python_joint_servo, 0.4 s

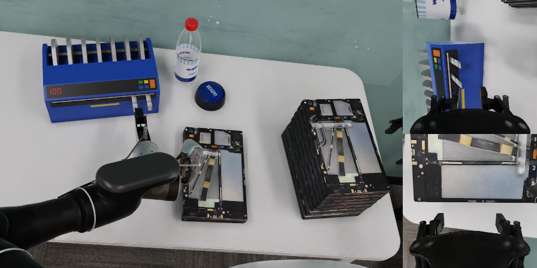R joints 123 69 -128 -89 23 10 76, 418 -366 200, 5 21 -98, 100 5 6, 70. L joints -54 43 92 -99 15 61 -5, 542 203 90, 86 11 -50, -50 -6 -87, 29. Camera -4 206 932, 52 -15 -84, -7 -99 13
right.servo_j([2.153, 1.209, -2.235, -1.556, 0.401, 0.180, 1.325])
right.gripper.move(0.070)
left.servo_j([-0.948, 0.754, 1.600, -1.732, 0.267, 1.068, -0.096])
left.gripper.move(0.029)

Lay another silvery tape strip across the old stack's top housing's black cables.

left.servo_j([-0.949, 0.744, 1.593, -1.710, 0.265, 1.057, -0.098])
left.gripper.move(0.030)
